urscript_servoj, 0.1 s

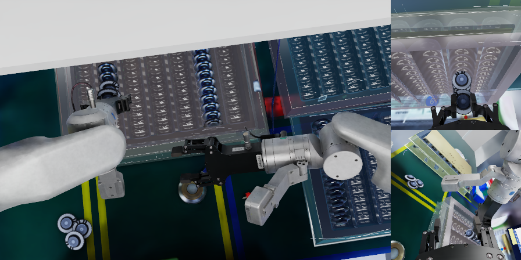R joints 32 54 -68 -110 -1 -24 20, 295 50 193, 5 97 -25, 68 15 72, 53. L joints -93 45 122 -111 46 -3 -54, 450 185 116, 50 2 -87, -3 100 0, 22. Camera 170 49 1021, 22 -3 -98, -12 -99 0
servoj([0.5546, 0.9411, -1.1875, -1.9129, -0.0165, -0.4228, 0.3426]) # right
rq_move(63) # right
servoj([-1.6274, 0.7901, 2.1295, -1.9382, 0.7969, -0.0562, -0.9412]) # left
rq_move(175) # left

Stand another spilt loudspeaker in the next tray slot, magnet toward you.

servoj([-1.6067, 0.7920, 2.1462, -1.9499, 0.8504, -0.0039, -0.9388]) # left
rq_move(213) # left
